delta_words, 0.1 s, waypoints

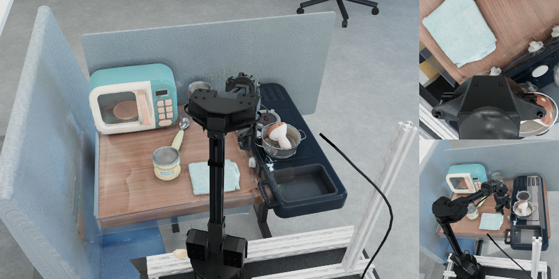R 91 660 716, 5 100 -3, 40 1 92, 32. Camera 763, 0 67 74, 100 0 0

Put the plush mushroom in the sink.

R right 21 up 7 away 4 tipaway 1 cw 9 open 1
